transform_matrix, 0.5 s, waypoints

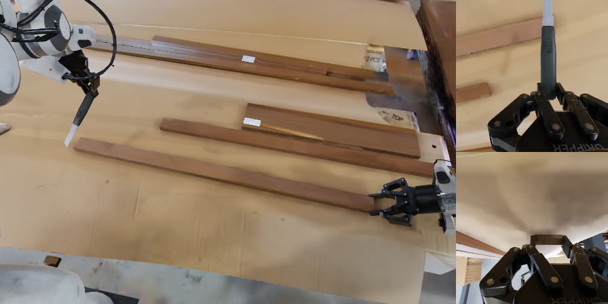R 447 -359 18, 4 77 -64, -100 5 0, 49. L 597 549 167, 4 -2 -100, 26 97 -1, 28. Camera 6 -20 812, 56 12 -82, 20 -98 -1
right matrix: -0.025 -0.999 0.038 0.447 -0.641 0.045 0.766 -0.359 -0.767 -0.005 -0.642 0.018; gripper: 0.049
left matrix: -0.966 0.257 0.037 0.597 0.257 0.966 -0.023 0.549 -0.041 -0.013 -0.999 0.167; gripper: 0.028

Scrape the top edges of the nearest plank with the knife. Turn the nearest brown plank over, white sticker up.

right matrix: -0.033 -0.999 0.039 0.446 -0.641 0.051 0.766 -0.358 -0.767 0.000 -0.642 0.014; gripper: 0.009
left matrix: -0.965 0.259 0.034 0.599 0.258 0.966 -0.022 0.535 -0.038 -0.013 -0.999 0.132; gripper: 0.000
